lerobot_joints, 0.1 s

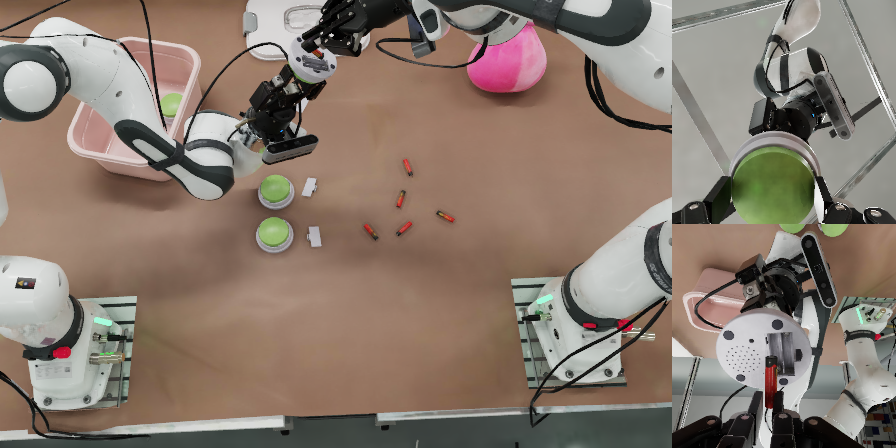R joints 33 -17 12 -124 60 134 100, 341 -6 492, -1 81 -59, -100 -2 -1, 9. L joints -6 44 -38 -124 -123 60 -64, 348 5 418, 2 -49 87, 47 -77 -44, 67. Camera -272 -23 1195, 39 -1 -92, -5 -100 -1
{"right_j1.pos": 33.4, "right_j2.pos": -17.4, "right_j3.pos": 11.6, "right_j4.pos": -124.2, "right_j5.pos": 60.0, "right_j6.pos": 134.5, "right_j7.pos": 100.0, "right_grip.pos": 11, "left_j1.pos": -6.3, "left_j2.pos": 44.4, "left_j3.pos": -37.8, "left_j4.pos": -124.0, "left_j5.pos": -123.3, "left_j6.pos": 60.2, "left_j7.pos": -64.1, "left_grip.pos": 79}

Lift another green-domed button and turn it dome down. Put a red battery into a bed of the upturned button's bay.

{"right_j1.pos": 33.6, "right_j2.pos": -18.5, "right_j3.pos": 12.1, "right_j4.pos": -125.9, "right_j5.pos": 60.7, "right_j6.pos": 135.5, "right_j7.pos": 99.7, "right_grip.pos": 0, "left_j1.pos": -5.7, "left_j2.pos": 44.7, "left_j3.pos": -38.0, "left_j4.pos": -124.3, "left_j5.pos": -121.9, "left_j6.pos": 61.2, "left_j7.pos": -69.7, "left_grip.pos": 33}
